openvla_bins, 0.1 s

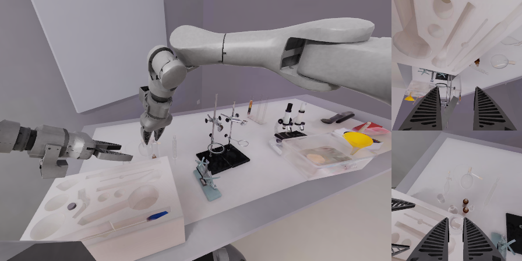R -179 36 634, -32 57 76, 76 -32 56, 33. L -266 79 574, 56 23 80, -72 -34 60, 80. Base. Camera 636, 0 -87 -50

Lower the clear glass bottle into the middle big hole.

122 132 122 128 125 126 60 133 130 132 128 129 128 169 128 128 128
